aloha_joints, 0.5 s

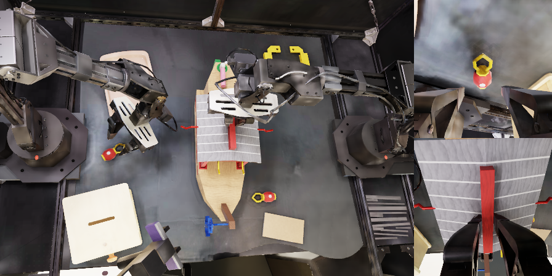R joints -3 23 -25 1 91 90, 7 5 195, 0 0 -100, -2 -100 0, 14. L joints 10 3 41 -12 76 -17, -10 286 57, -30 43 -85, -83 -56 1, 44. Camera -255 197 861, 31 -18 -93, -4 -98 18
[0.182, 0.061, 0.717, -0.211, 1.319, -0.303, 0.84, -0.052, 0.402, -0.429, 0.013, 1.591, 1.563, 0.26]

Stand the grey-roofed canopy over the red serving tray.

[0.182, 0.061, 0.717, -0.211, 1.319, -0.303, 0.85, -0.048, 0.368, -0.377, 0.013, 1.548, 1.560, 0.00]
